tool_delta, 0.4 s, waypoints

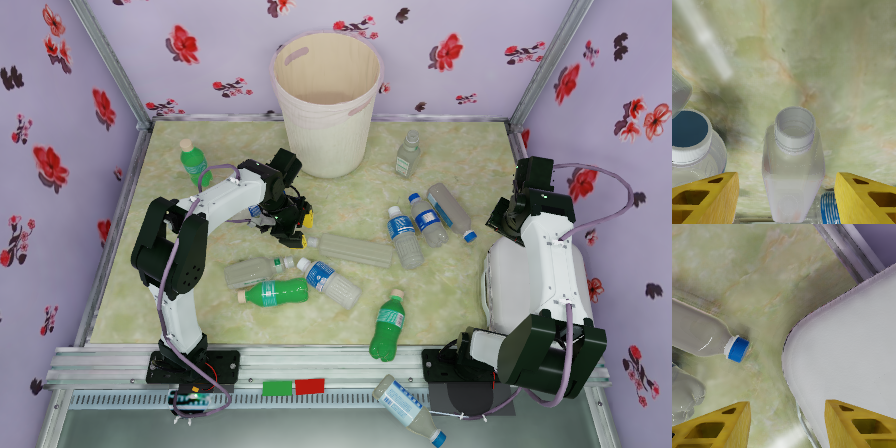R 392 774 429, 25 91 34, 82 -1 -58, 37. L -68 874 465, 42 90 -9, 21 0 98, 48. Camera 946, 1 87 49, 100 -1 0

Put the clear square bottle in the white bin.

R500500500500500500499 L509505545500501500499
